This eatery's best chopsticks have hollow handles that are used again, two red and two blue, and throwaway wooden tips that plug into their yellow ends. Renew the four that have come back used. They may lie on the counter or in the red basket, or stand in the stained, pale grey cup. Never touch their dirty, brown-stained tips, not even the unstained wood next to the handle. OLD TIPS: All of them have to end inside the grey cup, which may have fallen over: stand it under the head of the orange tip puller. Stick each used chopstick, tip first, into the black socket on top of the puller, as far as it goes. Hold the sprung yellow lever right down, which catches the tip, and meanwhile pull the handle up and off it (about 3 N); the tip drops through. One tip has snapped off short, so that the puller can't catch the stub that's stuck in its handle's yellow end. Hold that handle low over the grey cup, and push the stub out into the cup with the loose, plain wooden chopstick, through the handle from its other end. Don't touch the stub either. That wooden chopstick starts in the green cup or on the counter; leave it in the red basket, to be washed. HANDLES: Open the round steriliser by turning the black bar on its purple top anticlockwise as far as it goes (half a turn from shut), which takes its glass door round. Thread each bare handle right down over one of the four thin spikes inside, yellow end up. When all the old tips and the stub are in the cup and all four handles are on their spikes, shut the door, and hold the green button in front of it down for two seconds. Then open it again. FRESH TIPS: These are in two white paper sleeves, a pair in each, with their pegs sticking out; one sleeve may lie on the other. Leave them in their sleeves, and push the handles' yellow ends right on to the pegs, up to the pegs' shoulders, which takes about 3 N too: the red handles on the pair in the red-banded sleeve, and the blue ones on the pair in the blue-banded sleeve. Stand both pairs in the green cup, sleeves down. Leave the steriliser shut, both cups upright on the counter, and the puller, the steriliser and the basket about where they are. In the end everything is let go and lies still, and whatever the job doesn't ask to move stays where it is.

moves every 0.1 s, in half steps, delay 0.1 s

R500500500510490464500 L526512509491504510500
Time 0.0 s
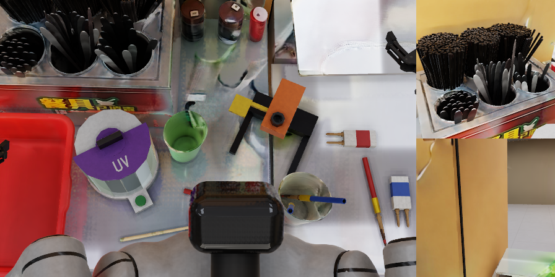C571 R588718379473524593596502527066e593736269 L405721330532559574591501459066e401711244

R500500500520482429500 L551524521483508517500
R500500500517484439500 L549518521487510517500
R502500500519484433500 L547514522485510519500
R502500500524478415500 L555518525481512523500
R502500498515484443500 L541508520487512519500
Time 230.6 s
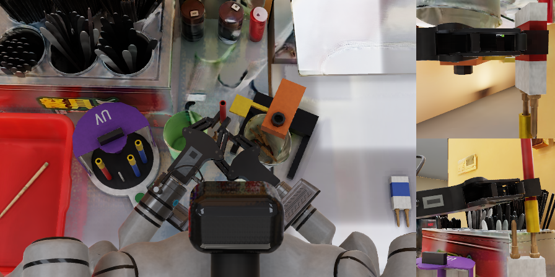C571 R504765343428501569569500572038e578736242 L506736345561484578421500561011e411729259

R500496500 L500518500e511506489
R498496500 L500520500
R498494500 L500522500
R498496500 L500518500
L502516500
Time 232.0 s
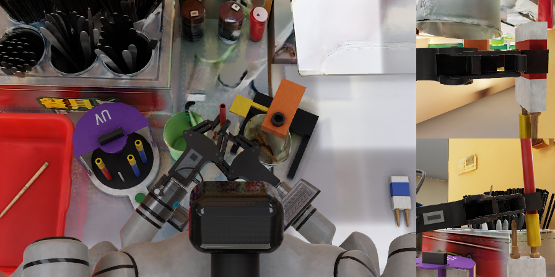C571 R504765343428501569569500572038e578736242 L506740345561484578421500562011e413730259

R500496500 L500506500498500502516
L500506500500500500513
R502506500
R502506502 L502494500
R502506502 L502492500
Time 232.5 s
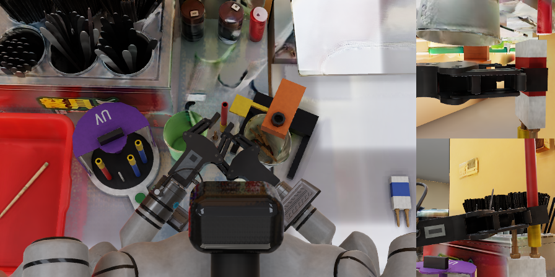C571 R503763343428499569569500572038e578736242 L506742345561485578421500562025e413730258

R502506500 L502494500
R502506500 L483498477
R500506500 L464502452502500502500
R500506500 L460508454
R502506500 L456510458508502508500
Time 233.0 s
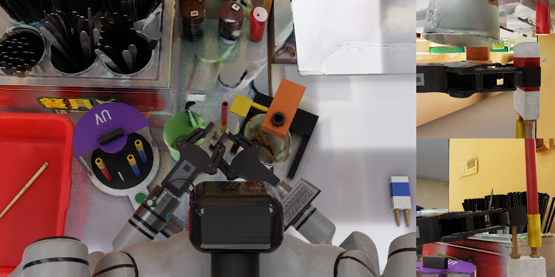C571 R503763343428499569569500572038e578736242 L502742339561485578421499562025e409726256

R502506500 L450514457515506515500e473466477
R500506500 L454516464513506515500e479470473
R500506500 L451518471511500515500
R502506500 L443524477511496515500
R502506500 L447524483509494514500
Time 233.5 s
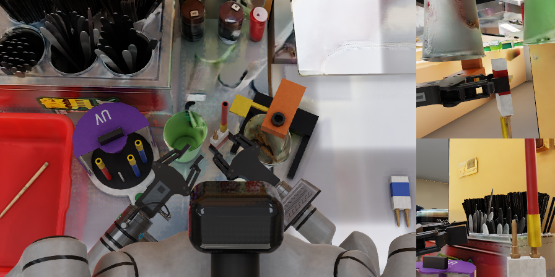C571 R503763343428499569569500572037e578736242 L491747331565485575424484563025e405720251

R500506500 L449524483507490514500e508490460
R500506500 L443528481507484514500e519494449
R502506500 L455526484503484510500
R502506500 L480506493530486540500
R500506500 L496496500558488575500
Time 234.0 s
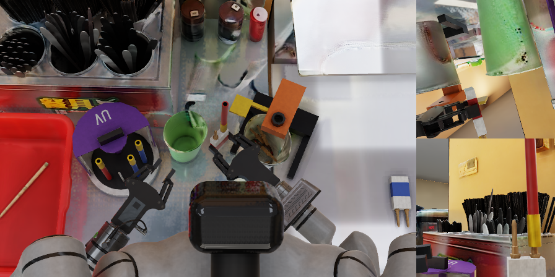C571 R503763343428499569569500572037e578736242 L478754327559489580422466553025e407718243

R500506500 L502498500564488585500
R502506500 L502498500562488585500
R502506500 L502496498562486583500e544508456
R500506500 L502496498564488583500e550510459
R500506500 L504500498564488585500
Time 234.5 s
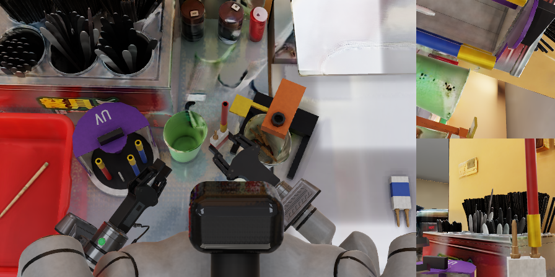C571 R503763343428499569569500572037e578736242 L478754327559489580483402499025e416720234

R502506500 L502496500564486585500
R502506500 L504494500564486585500
R500506500 L504496500564488585500
R500506500 L504494500564488583500
R502506500 L502496500564488583500
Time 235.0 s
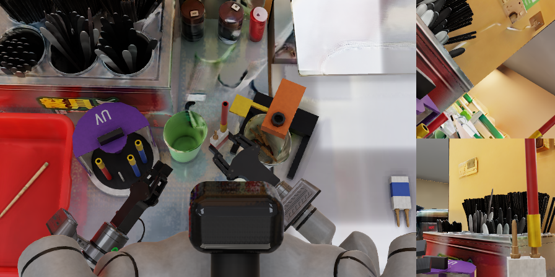C571 R503763343428499569569500572037e578736242 L478754327559489580552429452025e425722228

R502506500 L479512489535482556500
R500506500 L455528480507474524500e558492467
R500506500 L459528482497478510500e547492474
R502506500 L463526482499478512500
R502506500 L453530478499474516500
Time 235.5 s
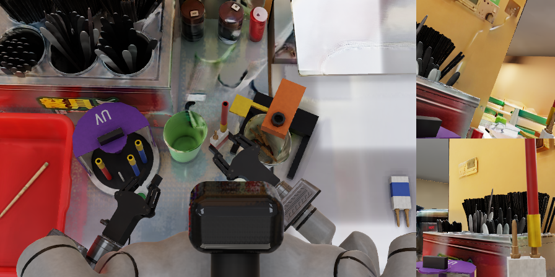C571 R503763343428499569569500572037e578736242 L470760323547494588582465454025e437721222

R500506500 L463524482497480510500
R500506500 L461524484497480510500
R502506500 L451530479497476518500
R502506500 L459528482495480514500
R500506500 L461526484497484514500
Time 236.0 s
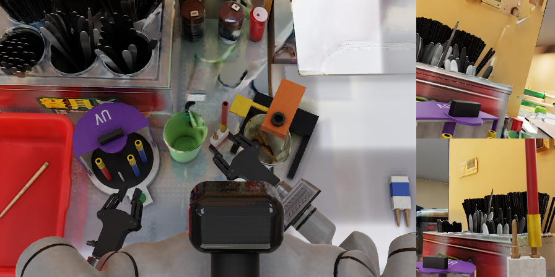C571 R503763343428499569569500572037e578736242 L459769318529503596593475472025e445720219

R500506500 L451532481497482518500
R502506500 L455530482497482516500
R502506500 L454530492499484518500
R500506500 L452532502499486520500e495512510
R500506500 L456530506497486518500e491512510
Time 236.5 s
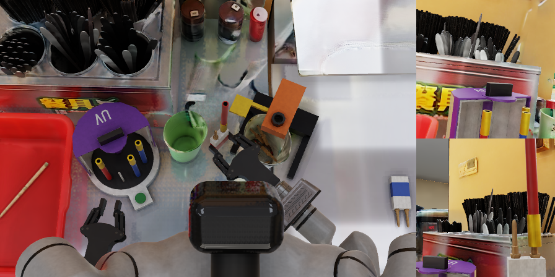C571 R503763343428499569569500572037e578736242 L448777314516509598598489485025e448721220

R502506500 L476518505497492510500
R502506500 L489508517500496506500
R500506500 L496500530502498506500
R500506500 L496498532
R502506500 L499500524500498504500
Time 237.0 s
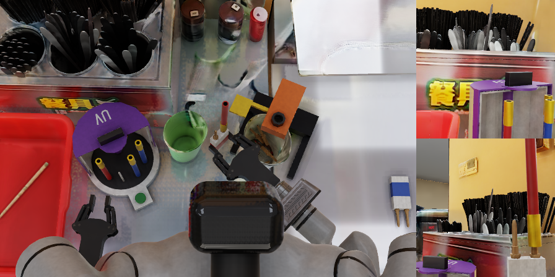C571 R503763343428499569569500572037e578736242 L443781319509511599600496491025e447722221

R502506500 L499500520
R500506500 L499498516500498504500e488498499
R500506500 L499498516e484498499
R502506500 L497498514
R502506500 L499498512500500504500
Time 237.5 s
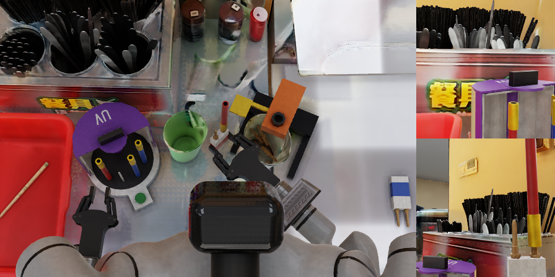C571 R503763343428499569569500572037e578736242 L442781322507513599600498493025e446723222

R500506500 L501498512
R500506500 L502498508
R502506500 L502498506
R502506500 L502496504
R500506500 L500496504
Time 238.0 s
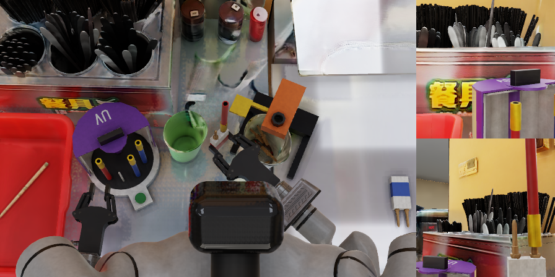C571 R503763343428499569569500572037e578736242 L442781324507513599600500493025e446723222

R500506500 L500496504
R502506500 L500496502
R502506500 L500496502
R500506500 L500496502
R500506500 L500496502
R502506500 L500496502
R502506500 L500496502
R500506500
R500506500
R502506500
R502506500
R500506500
R500506500
R502506500
R502506500
R500506500
R500506500
R502506500
R502506500
R500506500
R500506500
R502506500
R502506500 L501502516
R500506500 L502502530
R500506500 L504502538
R502506500 L504504538
R502506500 L504502540
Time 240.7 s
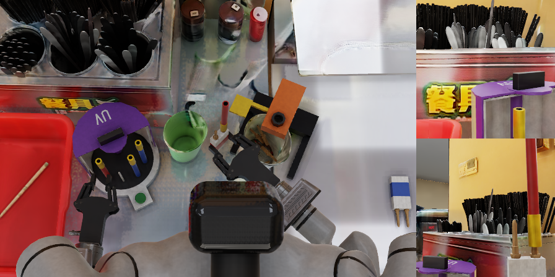C571 R503763343428499569569500572037e578736242 L443782331507513599600500493025e446725224

R500506500 L504502540
R500506500 L503502524
R502506500 L502502508e488502503
R502506500 L500502500500498500475e488498499
R500506500 L500502500500500500475
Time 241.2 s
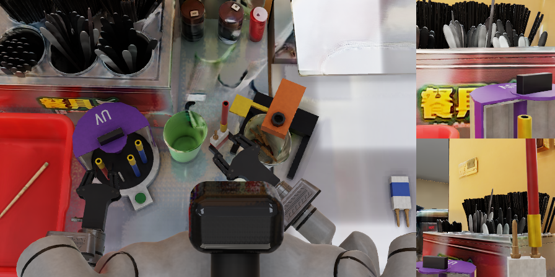C571 R503763343428499569569500572037e578736242 L443781336507512599600501493020e445727226

R500506500 L500502500500500498485
R502506500 L500502500498500498490
R502506500 L500502498498500498490
R500506500 L500502498500500500490
R500506500 L502492498
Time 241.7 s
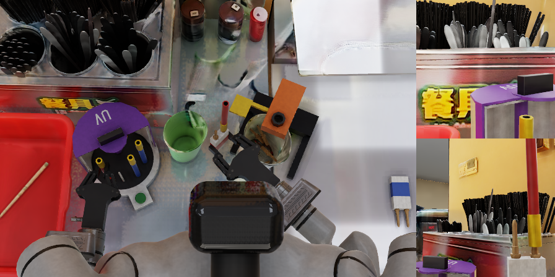C571 R503763343428499569569500572037e578736242 L443781336506512599600500494011e444726225

R502506500 L502478500
R502506500 L502462498
R500506500 L500454498
R500506500 L500450496
R502506500 L500450496
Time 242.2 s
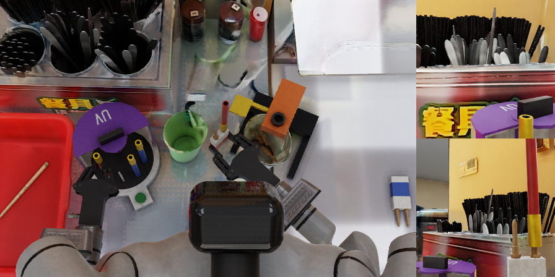C571 R503763343428499569569500572037e578736242 L443772336506511599600501494011e444722221

R502506500 L500452496
R500506500 L500452496
R500506500 L504446464498504494490
R500506500 L507440434499508488490
R502506500 L529438443501514480490
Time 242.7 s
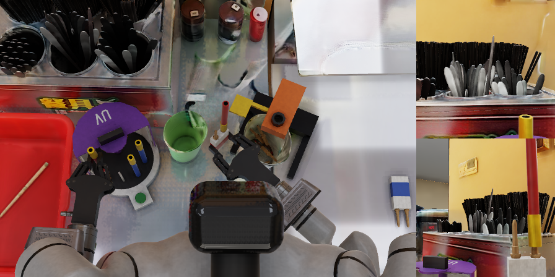C571 R503763343428499569569500572037e578736242 L444756330509510599600497491011e442711214

R502506500 L556434469503518474490
R500506500 L570440494503520472490
R500506500 L574446508501522472490
L575452518501522472490
L575454520501522472490
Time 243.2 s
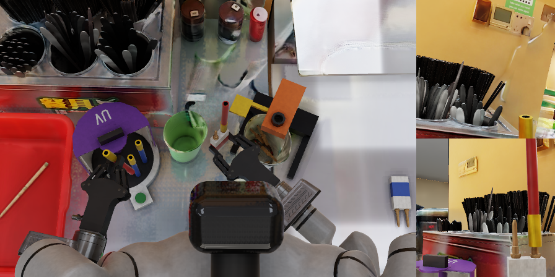C571 R504764343428500569569500572037e578736242 L459741329526503597594476476011e435702211

L543476512487512439490
L514494503471504408490
L500506498461502400490e465496512
L502504498463502398490e469494512
L502502498463502400490
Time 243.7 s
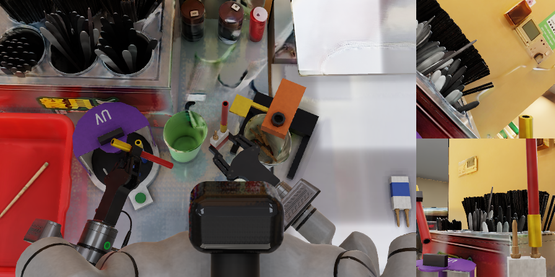C571 R504764343428500569569500572037e578736242 L466736331533500594545412484011e425702215

L500504500463502398490
L500502500463502398490
L502502500463500398490e467498520
L502502498463500400490e471498521
L502500498465500400490
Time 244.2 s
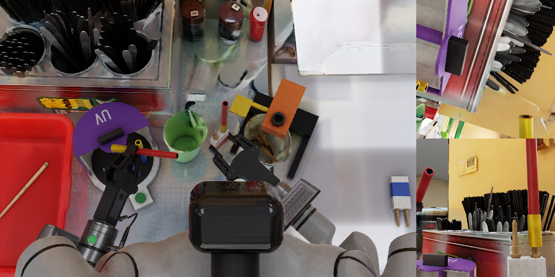C571 R504764343428500569569500572037e578736242 L466737331533500594453413517011e415702221

L500500500465502398490
L500500500463502398490
L534482510477512433490e472508531
L567462519496522466490e484522529
L573458522503522478490
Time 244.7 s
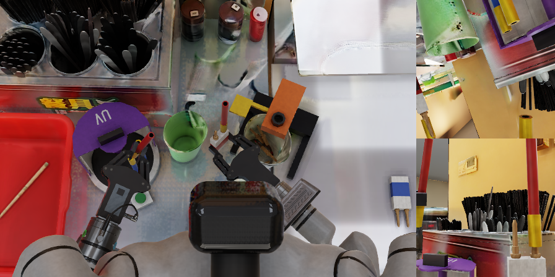C571 R504764343428500569569500572037e578736242 L470734332538498593412468535011e407702227

L567464521501520480490
L559468519499518482490
L561470517497516484490
L563472519497514484490
L563470519497514484490
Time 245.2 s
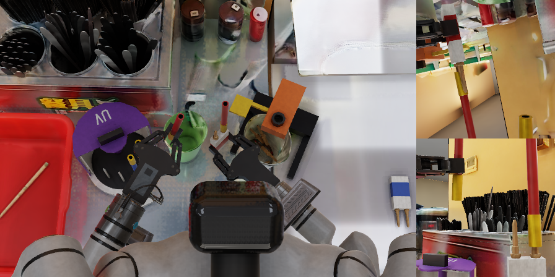C571 R504764343428500569569500572037e578736242 L486725337551491586415482549011e406711235

L565484519495514484490
L563496519493514486490
L555502517493512488490
L539500512497508490490
L522514505496506494490
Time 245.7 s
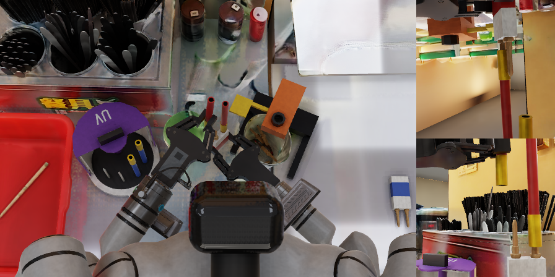C571 R504764343428500569569500572037e578736242 L501723342559488580419495559011e411721241

L510524501496504496490
L506526500
L504522500498502498490
L504514498
L504512498
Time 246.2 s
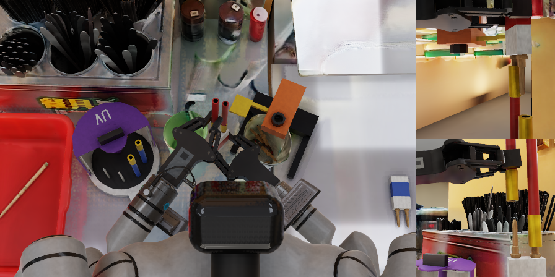C571 R504764343428500569569500572037e578736242 L502727342560488579420498560011e411724245

L504512498498502498490
L504512500
L504512500
L504512498498502498490
L504506498
